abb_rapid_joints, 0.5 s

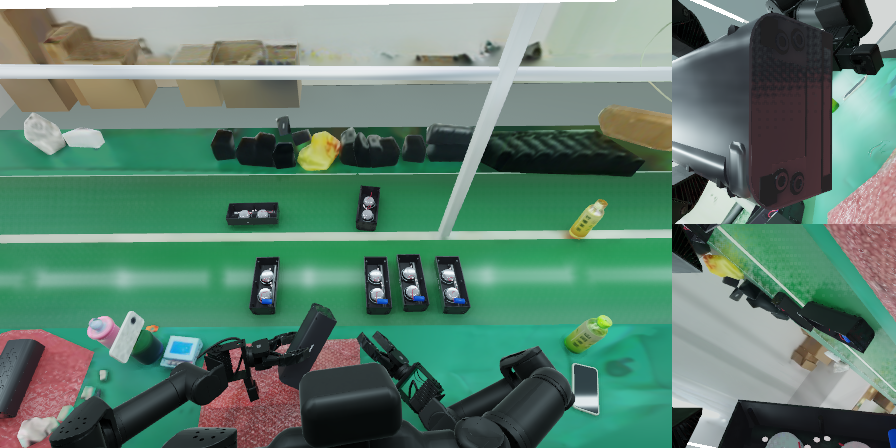R joints 120 -124 -44 -123 77 72 -7, 381 -84 192, 81 59 -3, -33 50 80, 108. L joints -34 75 -70 -116 -92 2 40, 339 79 228, 20 -98 -6, 75 19 -63, 89. Camera -59 16 1244, 63 -4 -77, -7 -100 -1
T_ROB_R: MoveAbsJ [120.2,-124.0,-44.3,-122.5,77.3,72.2,-6.6], vmax, fine, tool0;
T_ROB_R: g_MoveTo 108.0;
T_ROB_L: MoveAbsJ [-33.7,74.5,-70.0,-115.5,-92.1,1.6,39.6], vmax, fine, tool0;
T_ROB_L: g_MoveTo 88.9;

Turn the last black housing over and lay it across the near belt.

T_ROB_R: MoveAbsJ [132.7,-132.5,-52.8,-117.0,81.3,76.4,-9.9], vmax, fine, tool0;
T_ROB_R: g_MoveTo 107.6;
T_ROB_L: MoveAbsJ [-31.0,71.6,-67.7,-112.1,-84.8,0.5,44.9], vmax, fine, tool0;
T_ROB_L: g_MoveTo 48.3;
